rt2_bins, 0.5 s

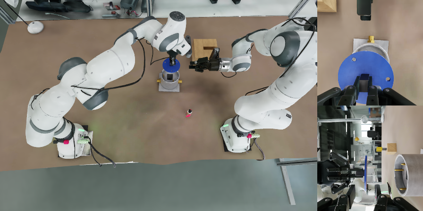R 372 -248 213, 4 100 -2, 2 -2 -100, 40. L 373 -121 241, 0 0 -100, -100 0 0, 17. Camera -260 -12 1160, 36 -2 -93, -4 -100 1

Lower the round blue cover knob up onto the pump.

0 127 95 128 128 128 127 138 126 128 99 128 128 172 254
